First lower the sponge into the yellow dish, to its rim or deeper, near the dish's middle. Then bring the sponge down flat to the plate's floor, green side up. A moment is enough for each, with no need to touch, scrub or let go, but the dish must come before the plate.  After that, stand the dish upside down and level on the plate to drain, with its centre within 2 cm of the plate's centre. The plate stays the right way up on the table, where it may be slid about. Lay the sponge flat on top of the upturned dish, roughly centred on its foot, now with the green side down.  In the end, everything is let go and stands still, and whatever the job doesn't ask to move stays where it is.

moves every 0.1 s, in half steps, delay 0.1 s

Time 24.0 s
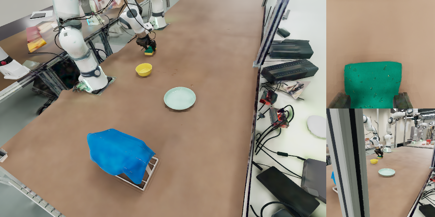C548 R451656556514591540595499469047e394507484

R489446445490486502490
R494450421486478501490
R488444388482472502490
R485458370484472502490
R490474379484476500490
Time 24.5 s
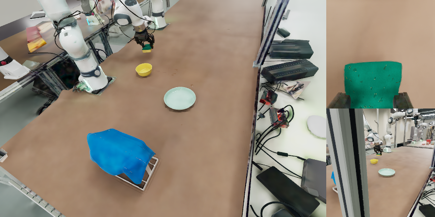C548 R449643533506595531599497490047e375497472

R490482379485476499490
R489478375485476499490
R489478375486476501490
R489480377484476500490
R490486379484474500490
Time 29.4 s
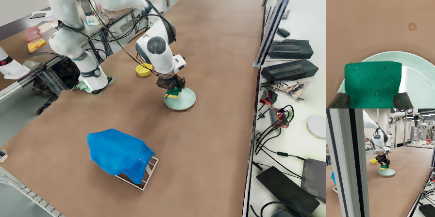C548 R499649411516591538593499463047e408513441

R524504480504508501490
R511504495
R504502499
hold
hold
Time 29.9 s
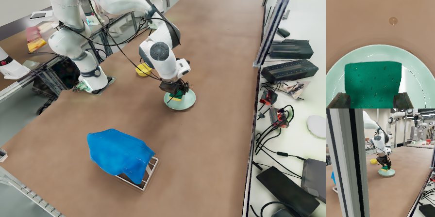C548 R502650409517591539591500460047e412516438

R504514499
R506528499504500499490
R506544499
R505550497
R506538499
R506526501
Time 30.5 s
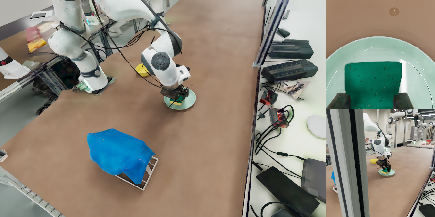C548 R503659409517590540591501460047e415520436

R504512499
R502508500
R502506500
R502504500
R502486500
R502470500
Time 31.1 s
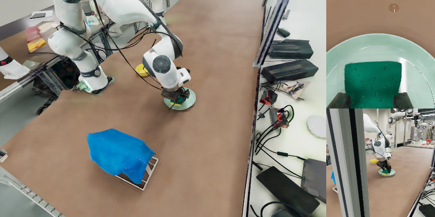C548 R503660409517590540591501459047e415519438

R493444512483500506490
R479430525468502514490
R475442549455504519490
R470464548452504522490
R466486539450504522490
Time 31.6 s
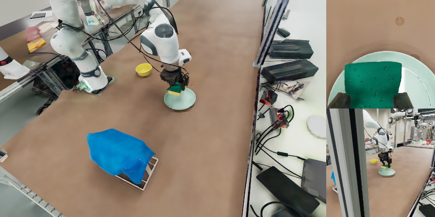C548 R500647417507599513591499458047e407510450

R467484545451504520490
R465484552451504520490
R463488552451504520490
R465490553451504520490
R469490553451504520490
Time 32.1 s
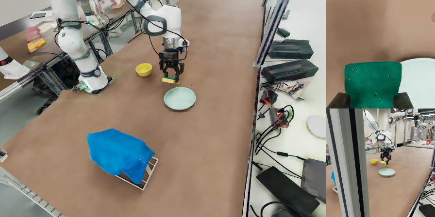C548 R491644432488595470590498456047e404508467

R471492550449504520490
R473494552449504520490
R476502547451504518490
R480508544451504518490
R483516539453504519490
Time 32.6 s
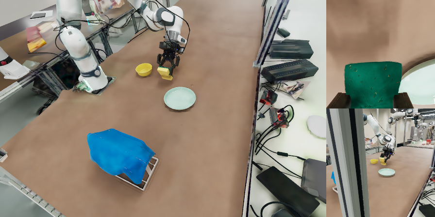C548 R482644446471568433589494456047e410518485

R485520539455504519490
R494514526468502512490
R497506515481502507490
R500506502495502503490
R500514500
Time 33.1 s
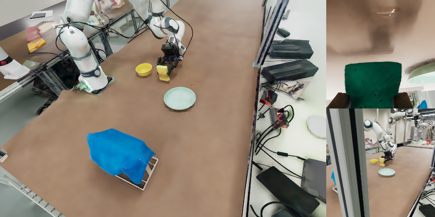C548 R479648452464546419589492456047e418534498

R502524500
R502520500
R502510501
R500508502
R500504502
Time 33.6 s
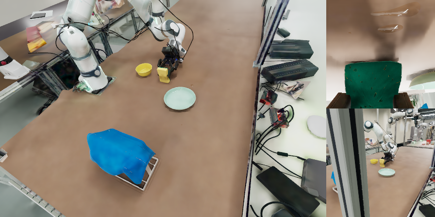C548 R479652452464546419589493456047e419536498

hold
hold
hold
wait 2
R500500500498500499517
R500500500498500499517
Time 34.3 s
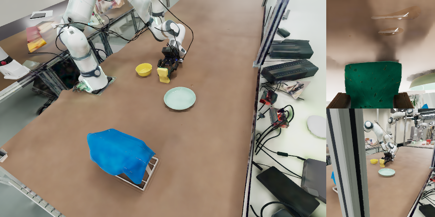C548 R480653452464546419589492455047e419536498

R502500500500500500517
R501498498500500500513
R500498498500500500506
hold
hold
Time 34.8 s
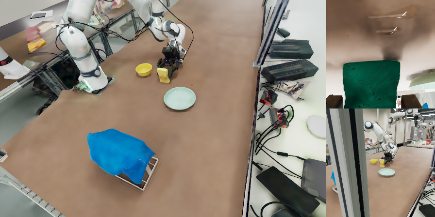C548 R480653452464546419589492456064e419537499

hold
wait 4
R504500509
R509498519
R518494541
R524490558
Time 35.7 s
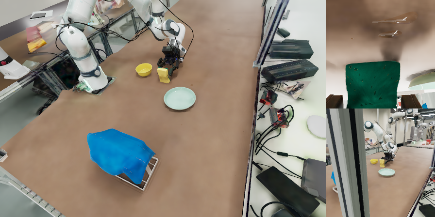C548 R481652456464547419589492456064e419537499

R501458566498518500500
R476428563496532501500
R447420556498542499500
R431434554495546497500
R411468556496548499500
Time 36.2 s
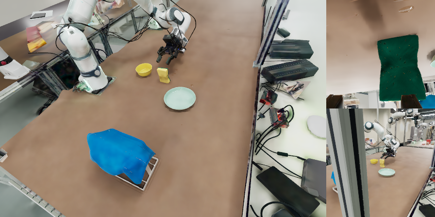C548 R472636471443545431573488432064e419537499

R410490563496548499500
R407506565496548499500
R404508564496548499500
R415512559497548497500
R420518554497548497500
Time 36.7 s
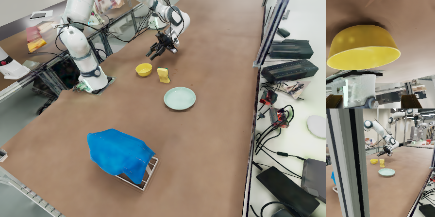C548 R448636488419543461536484408064e418533496

R440524541497540497500
R454526532498532499500
R474518521500520498500
R485510514500512498500
R493504506
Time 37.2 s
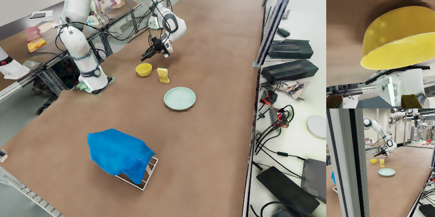C548 R438641495412545481511481402064e417529493

R497500505
hold
hold
hold
R498512500500500500467
R496522501500500500467
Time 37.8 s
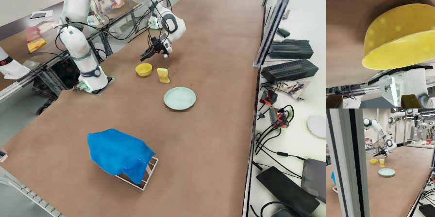C548 R438642495412545482510481402062e417529494

R496534501500500502469
R500534500500500502475
R502522501500500500482
R504516501502500500488
R503514503502500500495
